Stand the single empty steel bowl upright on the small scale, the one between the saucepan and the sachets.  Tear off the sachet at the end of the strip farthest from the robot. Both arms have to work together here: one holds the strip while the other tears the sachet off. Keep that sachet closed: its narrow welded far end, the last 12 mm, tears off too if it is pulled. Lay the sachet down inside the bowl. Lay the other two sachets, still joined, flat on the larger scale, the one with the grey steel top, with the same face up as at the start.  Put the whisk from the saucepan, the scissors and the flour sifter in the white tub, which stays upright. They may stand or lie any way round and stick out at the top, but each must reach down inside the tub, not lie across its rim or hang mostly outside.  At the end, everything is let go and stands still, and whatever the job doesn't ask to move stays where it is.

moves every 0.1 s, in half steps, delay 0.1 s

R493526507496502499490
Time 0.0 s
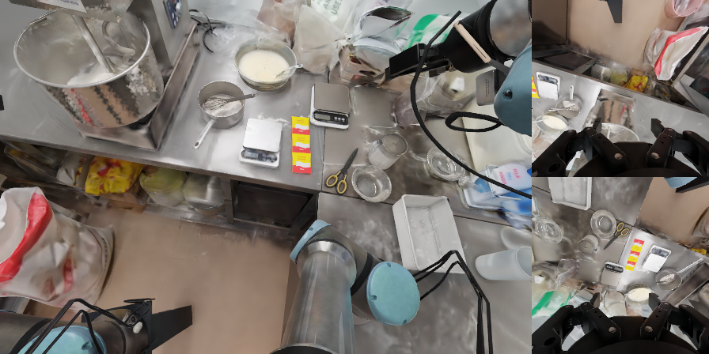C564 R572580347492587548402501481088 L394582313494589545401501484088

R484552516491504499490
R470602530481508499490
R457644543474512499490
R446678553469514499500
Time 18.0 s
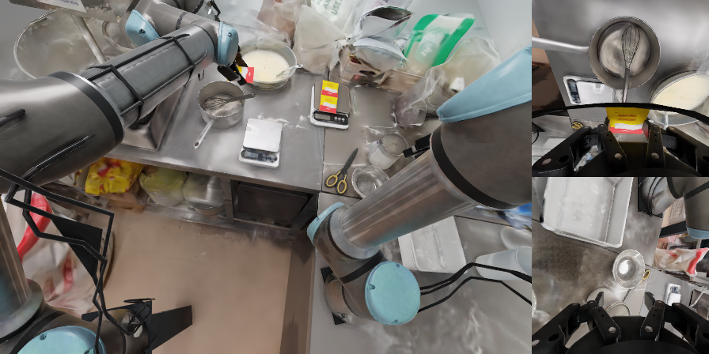C564 R620654342446584495417446486076 L494639400557582498503500600058

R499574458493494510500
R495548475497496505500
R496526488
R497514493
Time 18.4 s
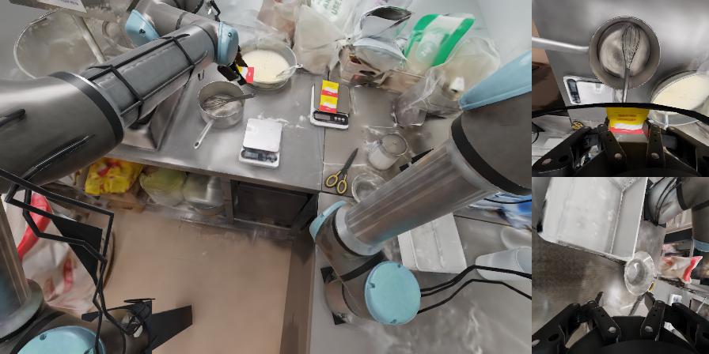C564 R621664336442581490420441485076 L494639400557582498503500600058

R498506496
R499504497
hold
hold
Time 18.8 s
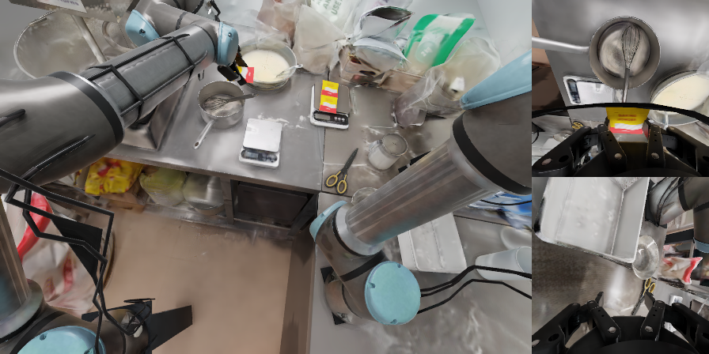C564 R620665335442581489421441485076 L494639400557582498503500600058

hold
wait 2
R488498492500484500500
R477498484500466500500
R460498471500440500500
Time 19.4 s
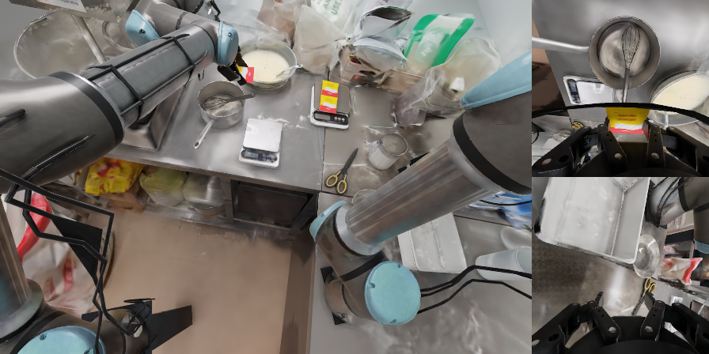C564 R620665335442581488421441484076 L494639400557582498503500600058

R447498460500416500500
R441498456500406500500
R439498452500400500500
R446498459500412500500
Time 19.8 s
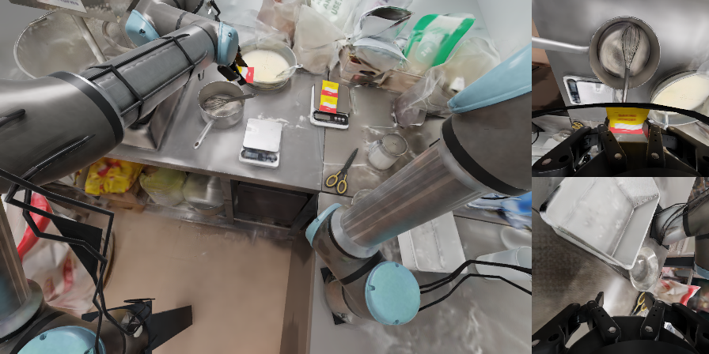C564 R613665330450581469431441457076 L494639400557582498503500600058

R454498464500426500500
R470496477500450500500
R481498485500468500500
R490498493500482500500
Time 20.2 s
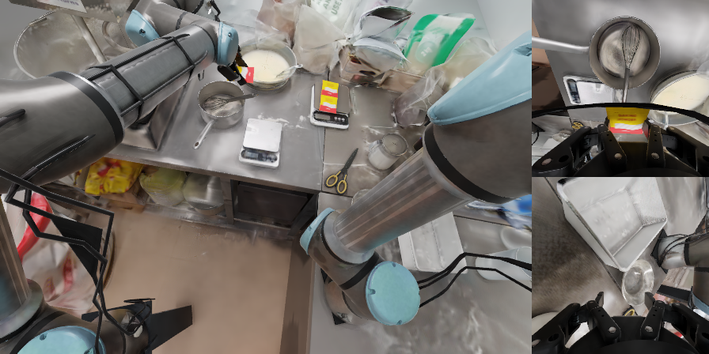C564 R609665326460581456445441441076 L494639400557582498503500600058

R495498497500492500500
hold
hold
hold
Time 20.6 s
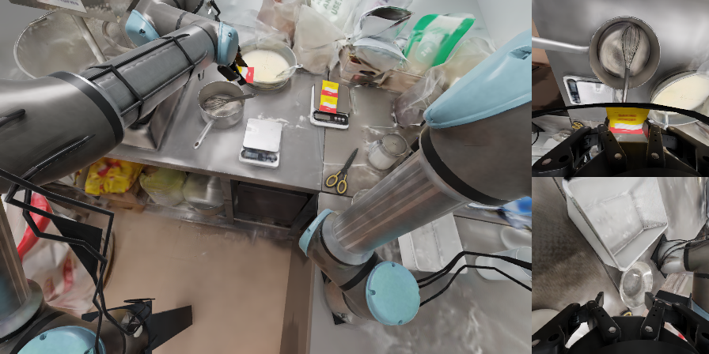C564 R608665325462581454449441438076 L494639400557582498503500600058

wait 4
R495522489500500500464
R488544478500500500464
R483558472501500498464
R481564468
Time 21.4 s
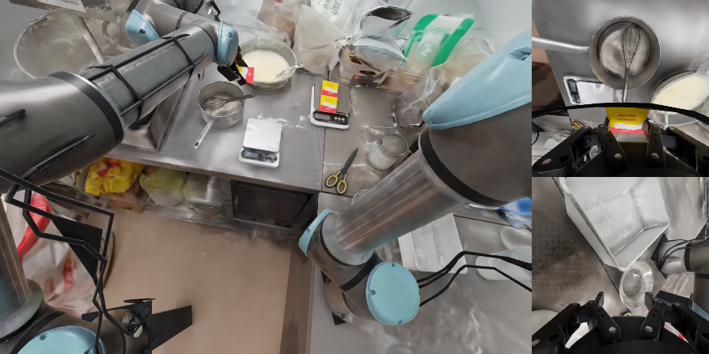C564 R607667324463581454449441438070 L494639400557582498503500600058

R481562468500500500476
R480558469500500500490
R484542477
R489528483
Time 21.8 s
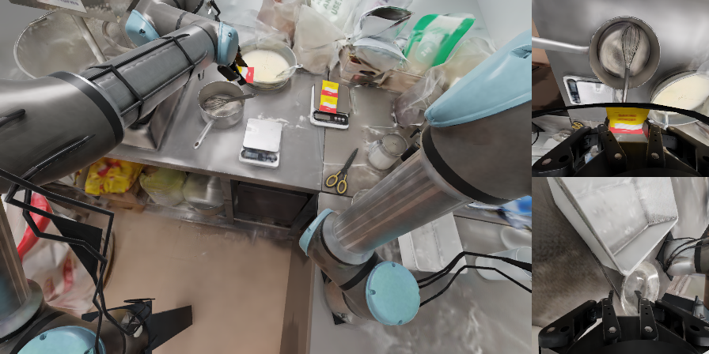C564 R605674320463581455448441437040 L494639400557582498503500600058

R494516491
R499510494
R501506498
R501504498
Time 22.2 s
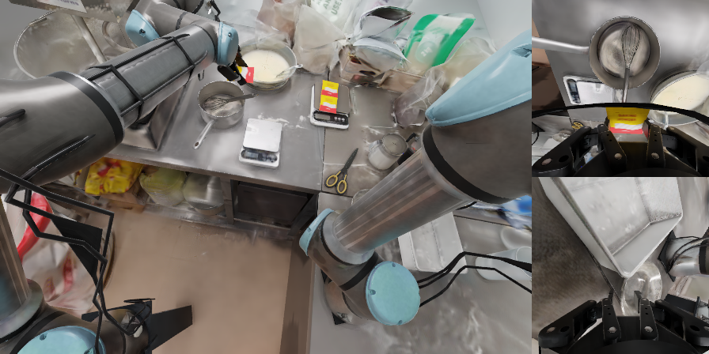C564 R603676319463581455449441437040 L494639400557582498503500600058

hold
hold
hold
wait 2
R500500500500500500460
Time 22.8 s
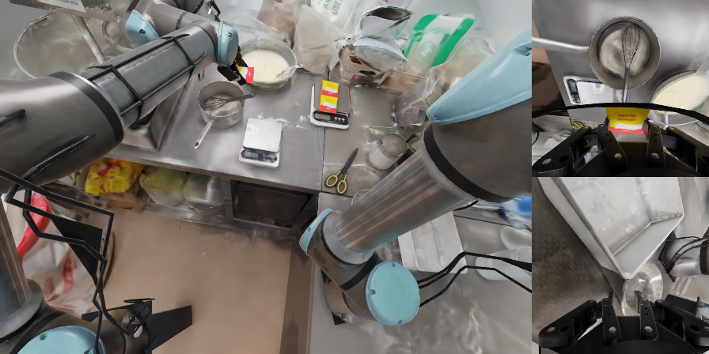C564 R604677319463581454449441438040 L494639400557582498503500600058

R500500500500500500460
R500500500500500500460
hold
R500500500500500500472
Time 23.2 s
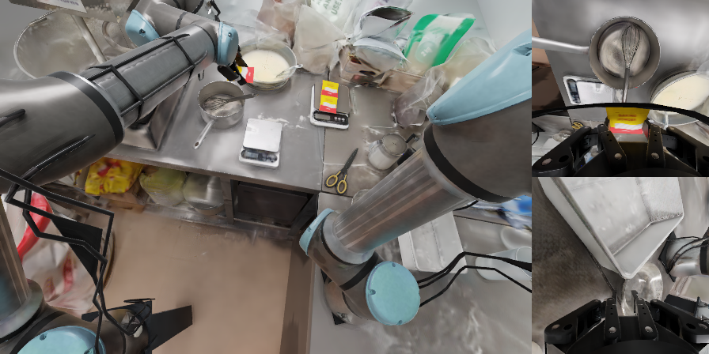C564 R604677319463581454449441438014 L494639400557582498503500600058

R500500500500500500486
R500474500
R499448502
R477422520
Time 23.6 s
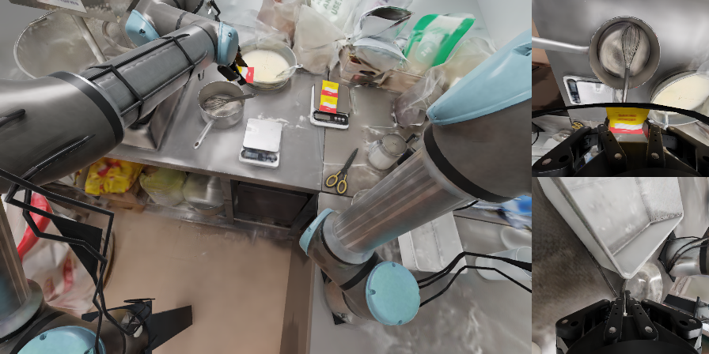C564 R603676319463581454449441438004 L494639400557582498503500600058

R452404540
R406418572
R371436596
R343456616
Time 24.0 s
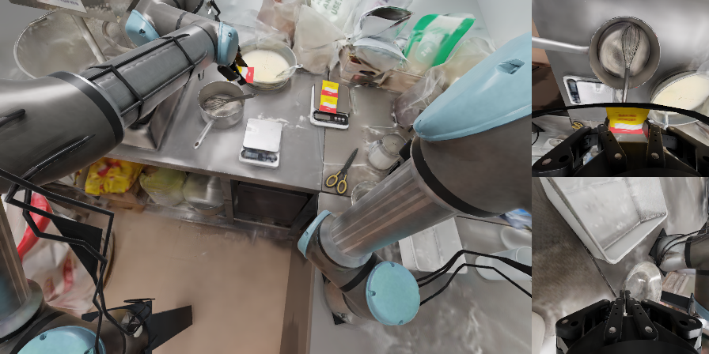C564 R598667323463581454449441438004 L494639400557582498503500600058

R328468628
R317478633
R312482637
R311482638
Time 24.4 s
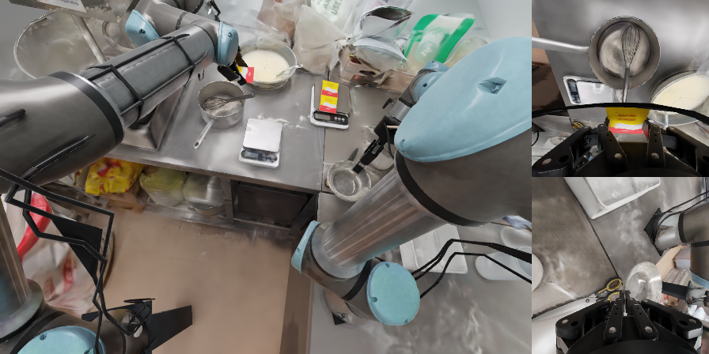C564 R579663338463581455448441437004 L494639400557582498503500600058

R310484637
R310484637
R310484637
R310484637
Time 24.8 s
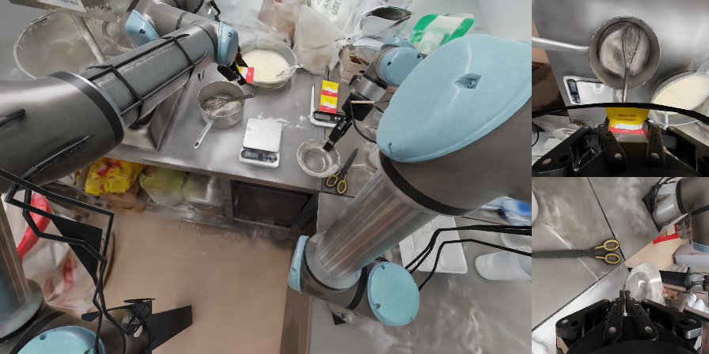C564 R554660357463581455448441437004 L494639400557582498503500600058

R310484637
R325484626
R338486616
R368488592
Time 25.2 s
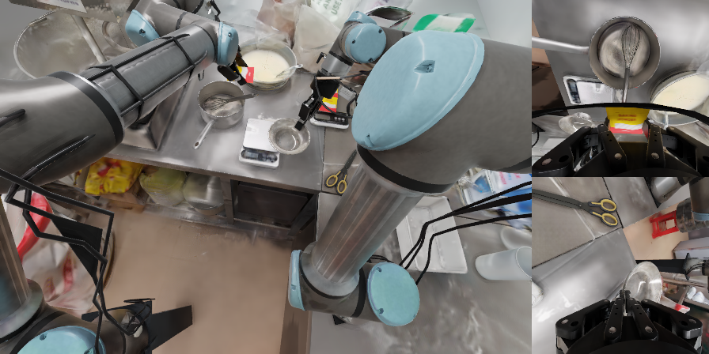C564 R535659371463581455448441438004 L494639400557582498503500600058

R393492573
R429494549
R457496529
R476498515
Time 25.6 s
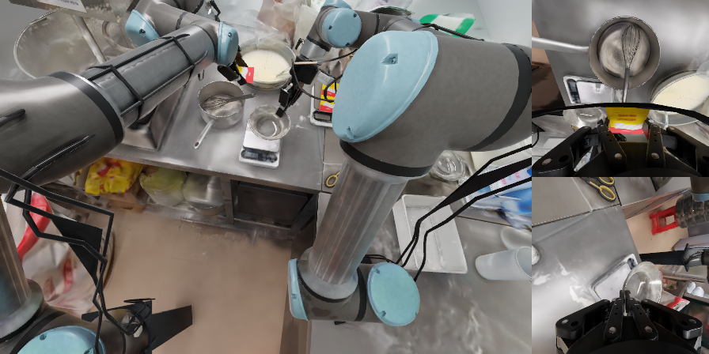C564 R522658381463581454448441438004 L494639400557582498503500600058

R488498507
R493500503
R494500501
hold
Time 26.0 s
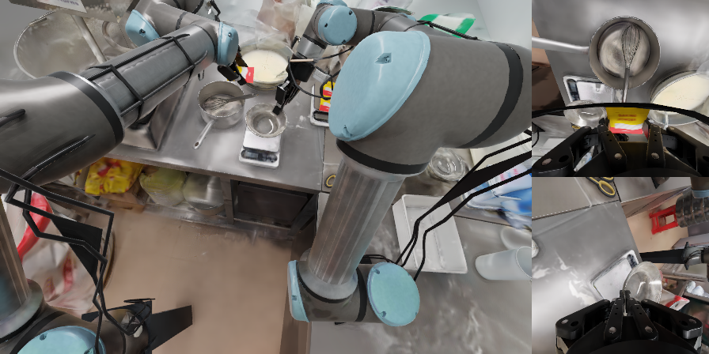C564 R520657382463581454449441438004 L494639400557582498503500600058

hold
hold
hold
hold
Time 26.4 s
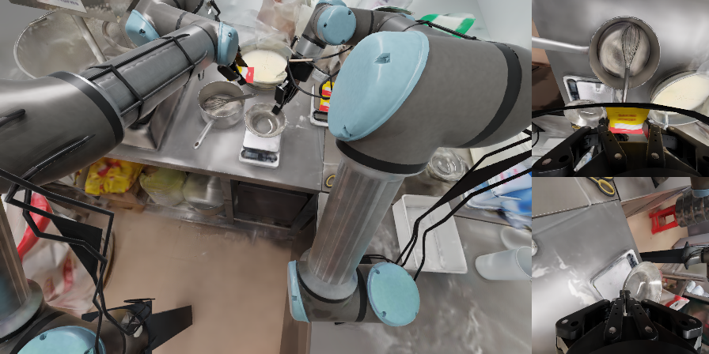C564 R519657382463581454448441438004 L494639400557582498503500600058

hold
R499518497
R496538495
R494552494
R494558494
R495558497
R497556498
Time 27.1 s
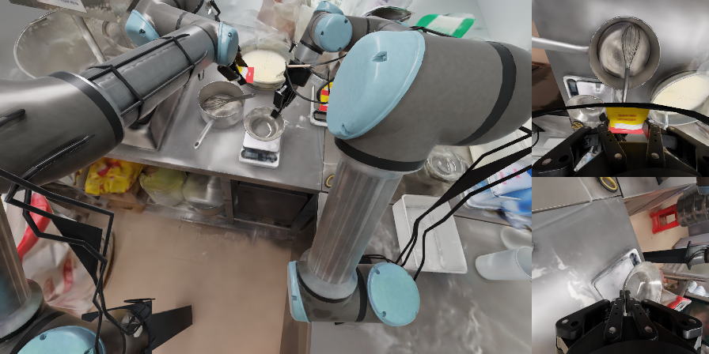C564 R519663382463581454448441438004 L494639400557582498503500600058

R497542498
R498528499
R499516497
R499508497
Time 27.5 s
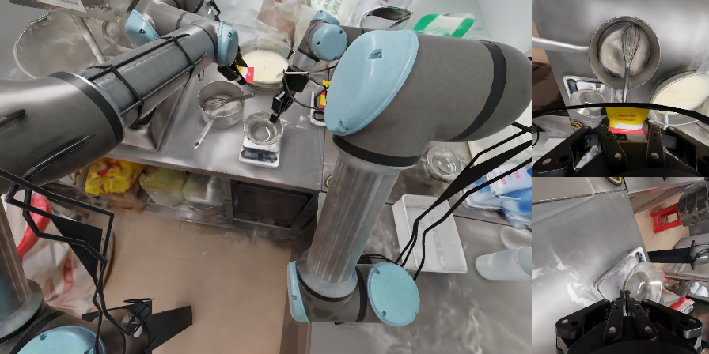C564 R518668382463581454448441438004 L494639400557582498503500600058

R500504500
hold
hold
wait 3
R501500498500500500540
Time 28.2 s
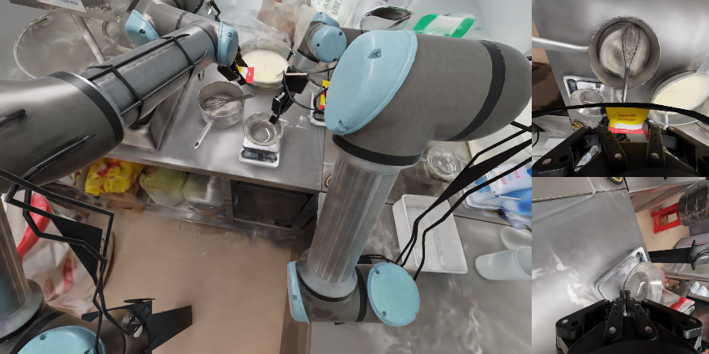C564 R518669382463581454449441438004 L494639400557582498503500600058

R501500498500500500540
R501500498500500500540 L511512476
R500500500500500500540 L521524454
R509480511500500500533 L538540417
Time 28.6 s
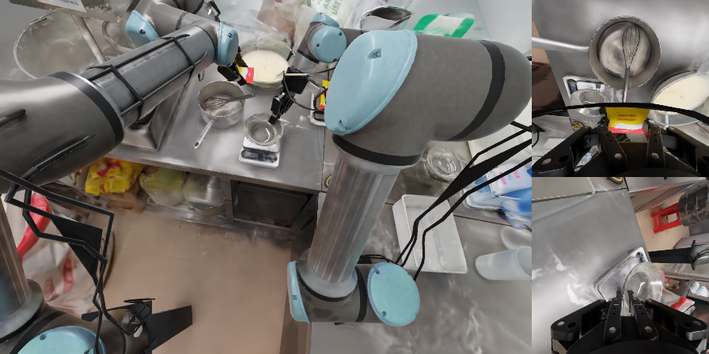C564 R518669381463581454449441438028 L494640399557582498503501600058

R517462521500500500519 L552552390
R534434535500500500506 L560564374
R547412546 L564570365
R577422515503526488500 L565576385
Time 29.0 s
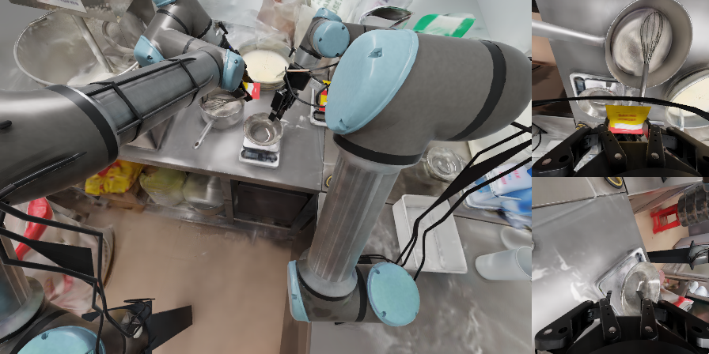C564 R521664384463581454448441438048 L501647386557582498503501600058

R602440481505552474500 L563578405
R624466441507576461500 L564584437
R639488410507594454500 L564586458
R649502393509604451500 L554584476
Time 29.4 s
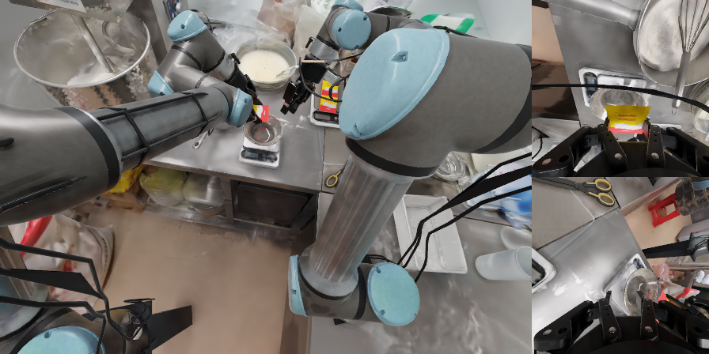C564 R531658383463585462434447447048 L508655376557582498503500600058

R654510382508610448500 L545582487
R654514377510612446500 L532572492
R657516374510614446500 L519564496
R658518372510614446500 L511546498
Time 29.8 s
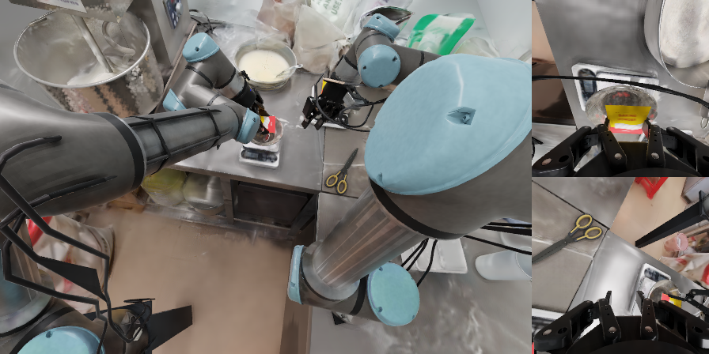C564 R549659369470593480408466482048 L513664374557582498503500600058

R658518372510614446500 L506532499
R647526382511612447500 L503518499
R636536391510608449500 L501510498
R609562412508584460500 L501506498
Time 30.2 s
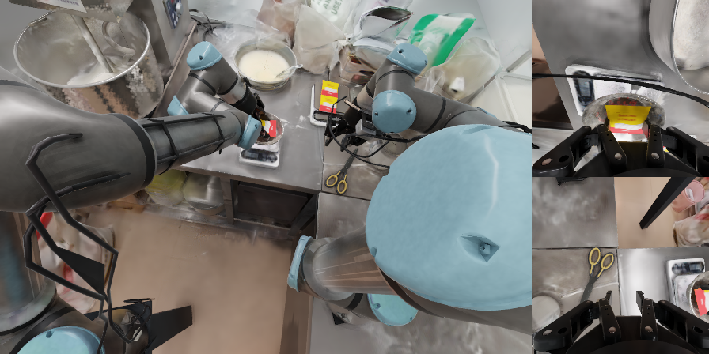C564 R568661354486599494404488527048 L514669374557582498503500600058

R586584430506558473500
R557590454504536483500
R536590471501518491500
R518568483501510496500
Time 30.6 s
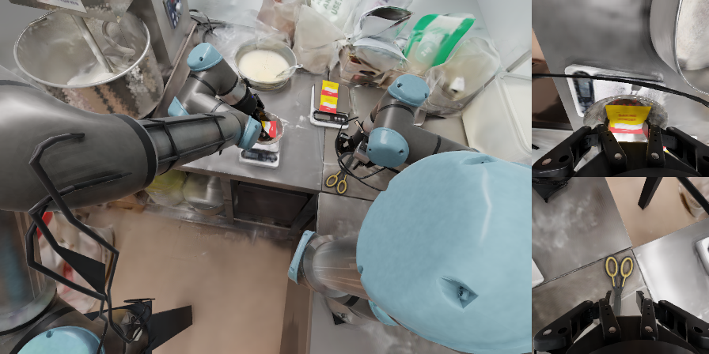C564 R580671344499600500415499553048 L515669373557582498503500600058

R510544492
R505524496
R503512499
R501506498
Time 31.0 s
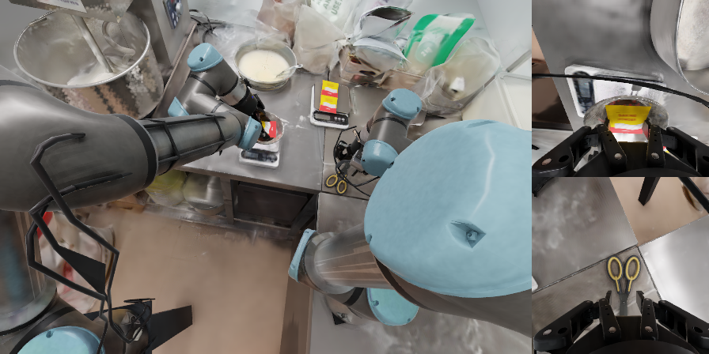C564 R581676343500600500416500555048 L515669373557582498503500600058

hold
hold
hold
hold
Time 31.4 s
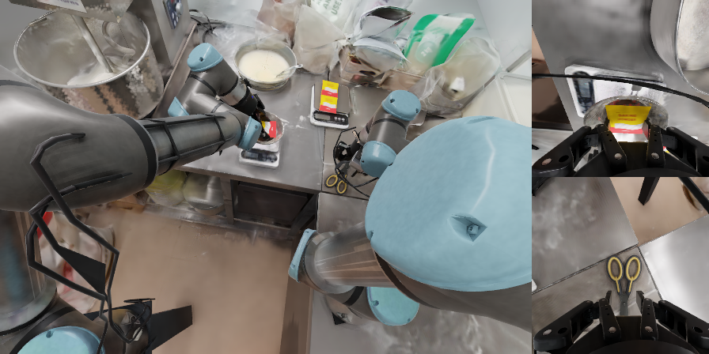C564 R581677343500600500417500555048 L515669373557582498503500600058

hold
R501512503 L499500502500502500514
R499528504 L499500502500502500510
R499538504 L499500502500502500510
R498546503 L500498500500500500510
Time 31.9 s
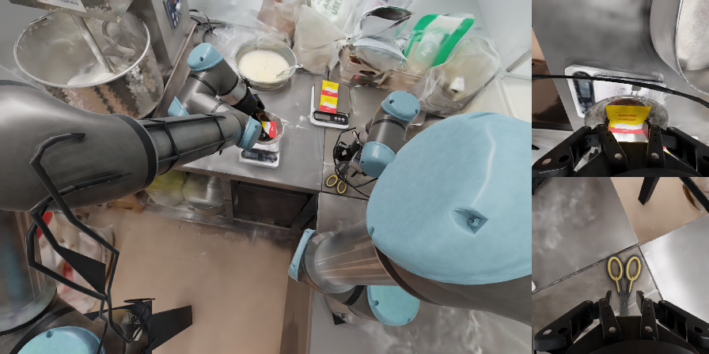C564 R581678344500600500417500555048 L514669373557582498504500600059

R498536503 L487480501500500500509
R499526502 L473460501
R499514502 L453432502
R498508499 L440408503
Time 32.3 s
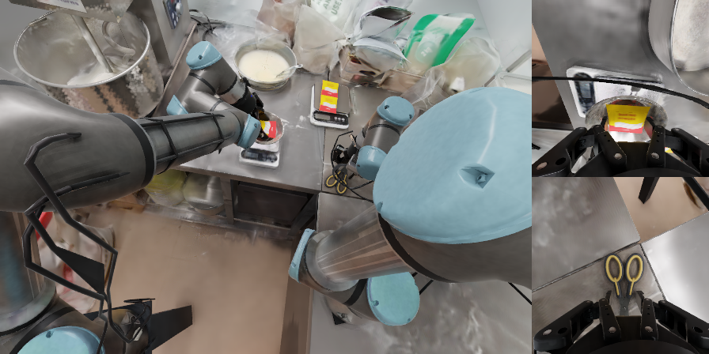C564 R581683344500600500417500555048 L513668373557582497504501600068

R498504499 L437406504
L438408502
L456432502
L471454500
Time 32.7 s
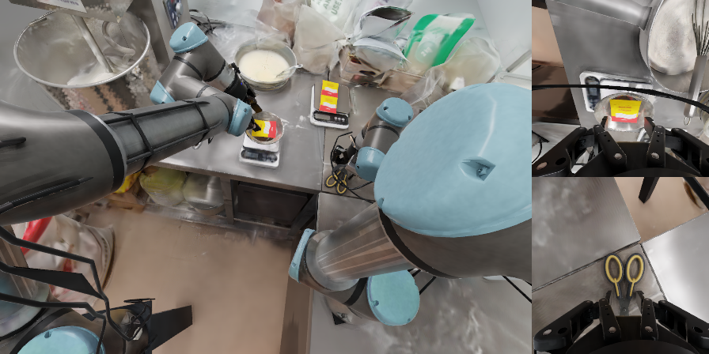C564 R581684344500600500417500555048 L506658374557582497504501600068

L483472501
L493484500
L497490501
L500494500
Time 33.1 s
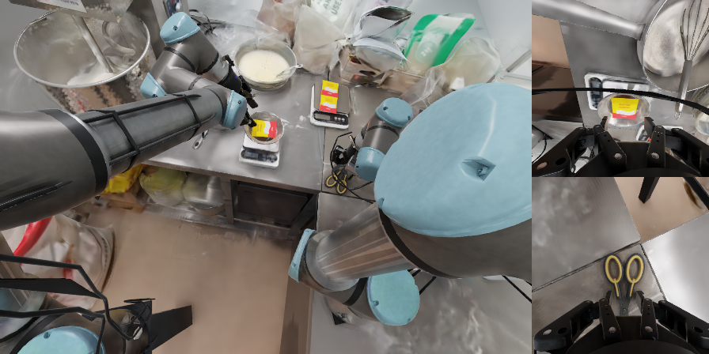C564 R581684344500600500417500555048 L503653374557582497504501600068

hold
hold
hold
hold
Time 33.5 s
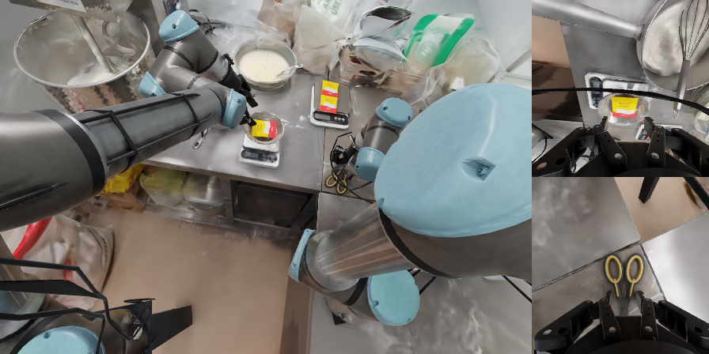C564 R581684344500600500417500555048 L503653374557582497504500600068

hold
R500500500500498500460 L483480493500492500500
R500498500500498500460 L465458488499486502500
R500498500500500500460 L429416477498472506500
R501498503 L400380469499462509500
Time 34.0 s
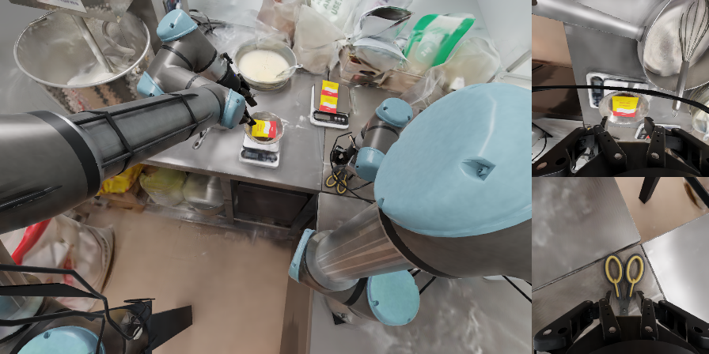C564 R581684344500600499416500555042 L502650373557582499502500600068

R501474503500500500463 L377356457498452511500
R501450503500500500468 L363340449498446511500
R502408501500500500468 L352336437498444511500
R500374500500500500468 L347338427498442511500
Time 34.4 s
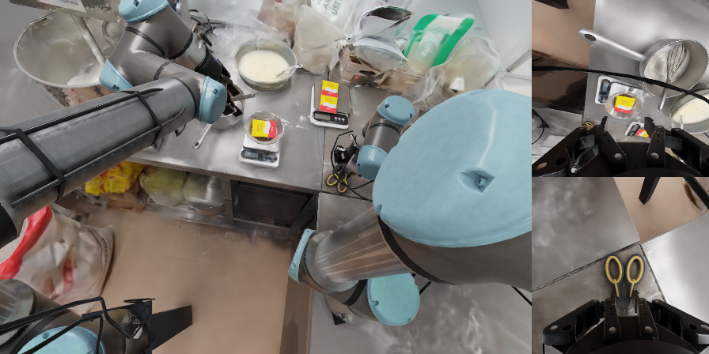C564 R581681344500600499416500555032 L489634369553584508483501599068

R501348498 L344344413497440512500
R503332495 L342352402495438511500
R524338471503488499490 L341362389495438511500
R548350446507476500490 L339370380493436510500
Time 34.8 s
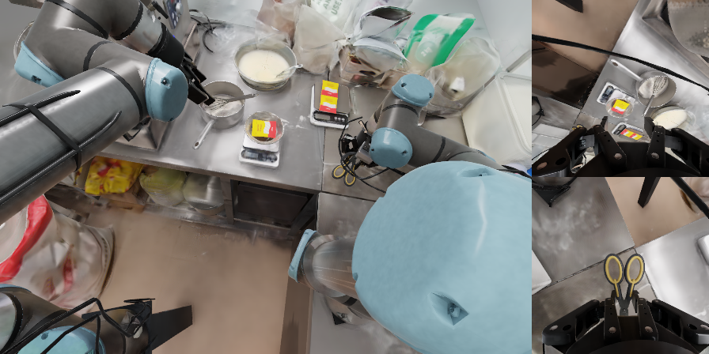C564 R581664344500600499416500554032 L470614359545587520460500591068

R570394424510462499490 L350386378494440508500
R583436411513454499490 L361400381494444508500
R588472405513450499490 L385422399496456507500
R590496401513448499490 L407440416497464505500
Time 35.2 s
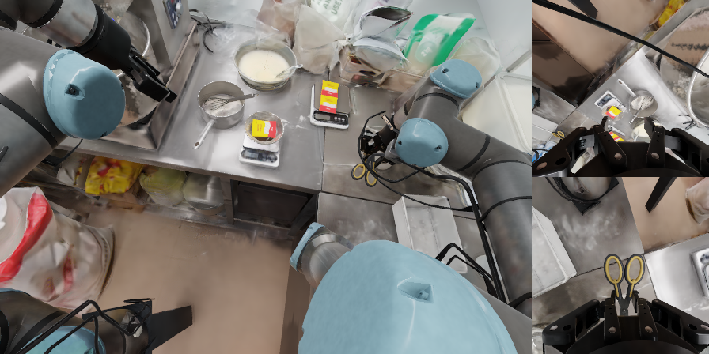C564 R589650336500600503410499543032 L452600345536589528438500579068

R589508403513450499490 L437462443498476503500
R589516403513450499490 L461478464498486503500
R587518406513452499490 L477490480499492502500
R586520408513452499490 L488496489
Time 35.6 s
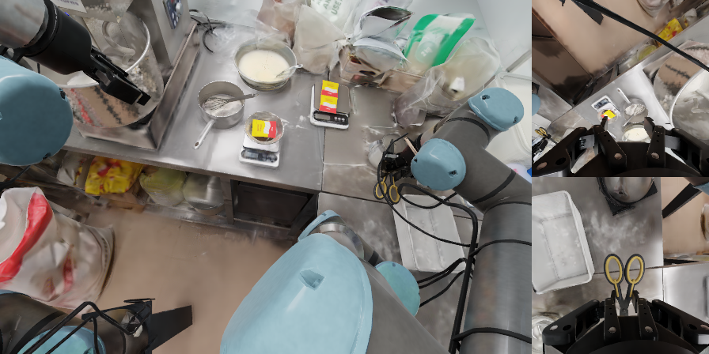C564 R600650325499600509403497522032 L444594338531590531429500571068

R584520410513454499490 L493500496
R583520411513454499490 L495502497
R583520411513454499490 L497502498
R584520410513454499490
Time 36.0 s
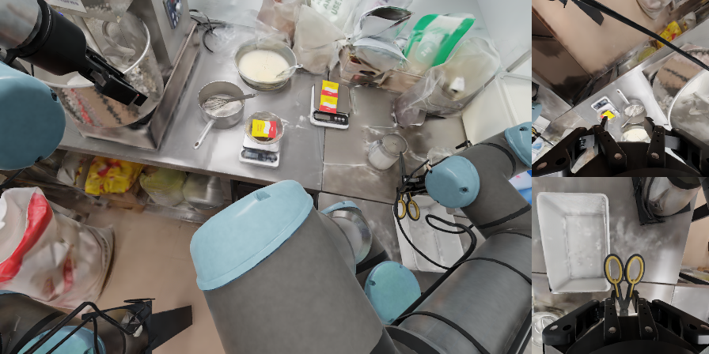C564 R612652313497599514400497500032 L443593337531590531428500570068

R586520408513452499490
R586520408513452499490
R588520405513452499490
R589522403513450499490
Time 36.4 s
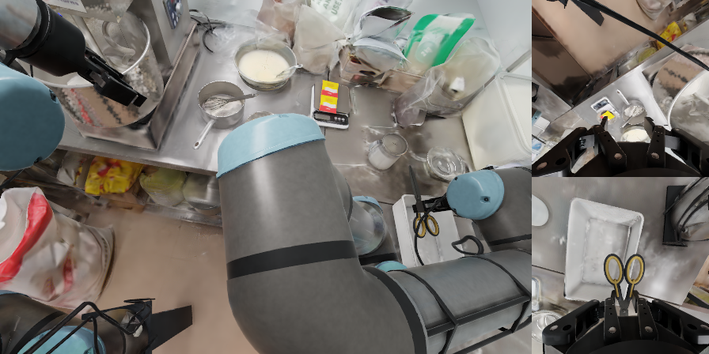C564 R621654303495598518402498482032 L442594336530590531428500570068

R579520414511456498490
R569516426510462499490
R547512447507474500490
R529508467504484501490
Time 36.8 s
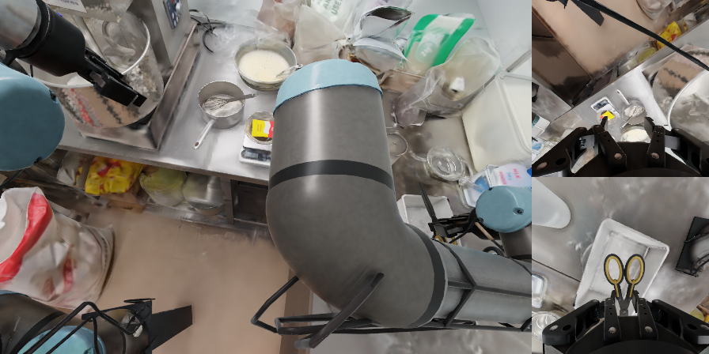C564 R631656293492597521407500464032 L442594336530590531428500570068

R517504482503492499490
R508502491
R503502495
hold
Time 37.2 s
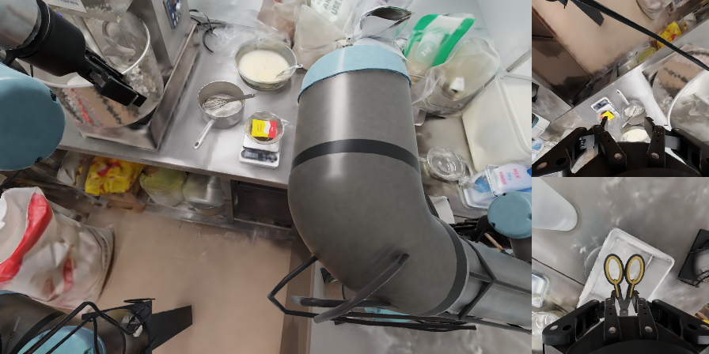C564 R633657290491597522409500459032 L442594337530590531428500570068

hold
hold
hold
hold
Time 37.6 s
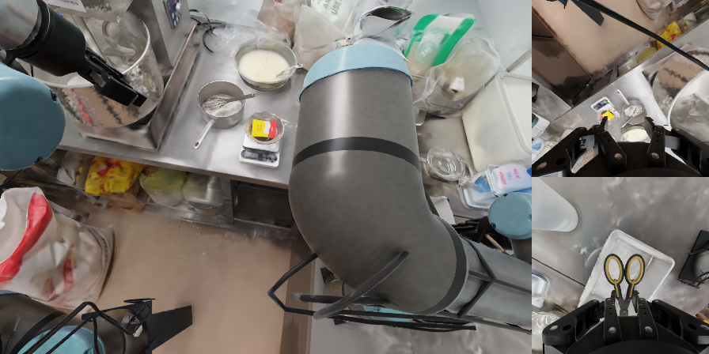C564 R634657289491597522409501459032 L442594337531590531428500570068

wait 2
R500526500
R502552501
R502576501500502500490
R502590501
R500588500
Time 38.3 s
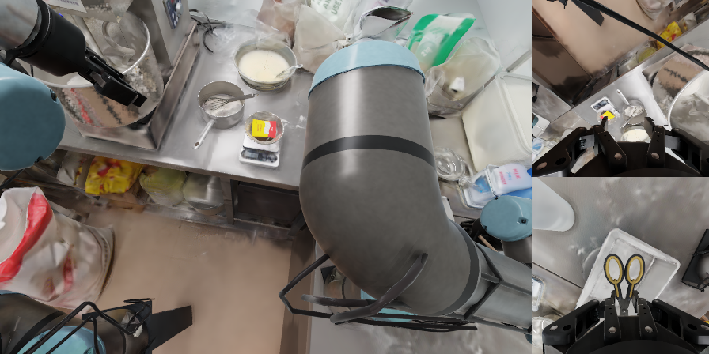C564 R634662289491597522408501460032 L442594337531590531428500570068

R500580500
R500570500
R500564500
R500546500
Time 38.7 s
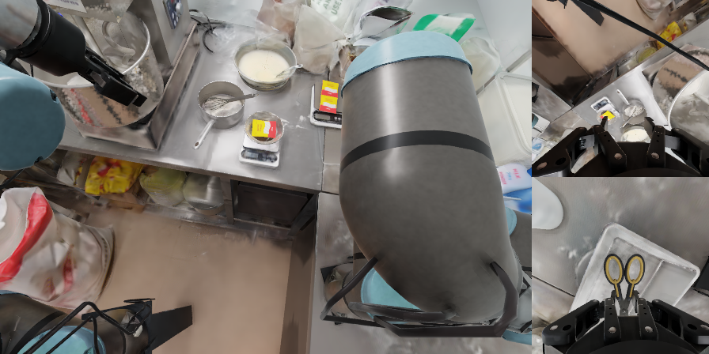C564 R634672289491597522408500460032 L442593337531590531428500570068

R500530500
R500518500
R500508500
hold
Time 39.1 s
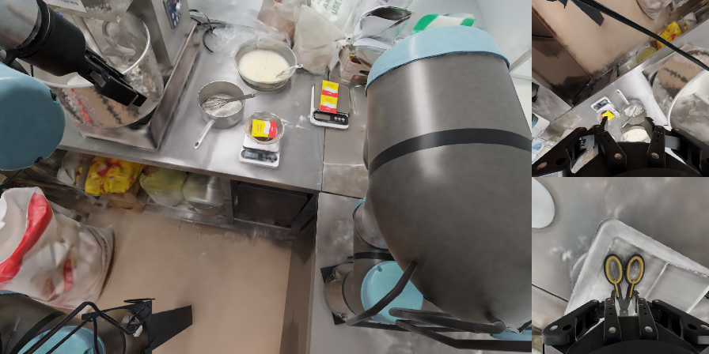C564 R634677289491597522408501460032 L442593337531590531428500570068

hold
hold
hold
hold
hold
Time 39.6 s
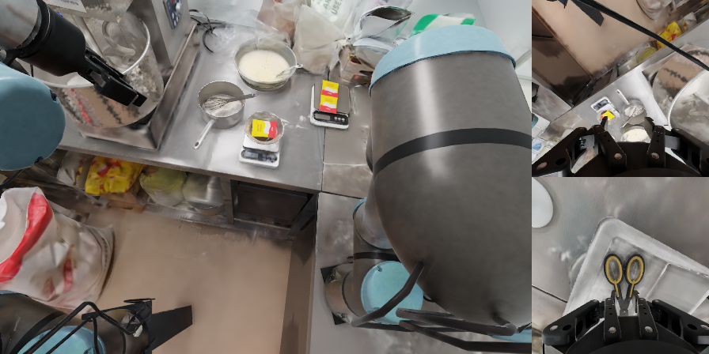C564 R633677290491597522408500460032 L442594337531590531428500570068

hold
hold
hold
hold
